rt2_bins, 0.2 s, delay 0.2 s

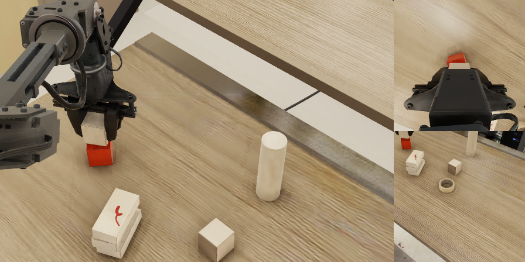R 339 261 60, 0 0 -100, 52 -85 0, 29. Camera 36 -192 576, 52 49 -70, 69 -73 0

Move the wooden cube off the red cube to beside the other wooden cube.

0 128 89 134 127 126 183 164
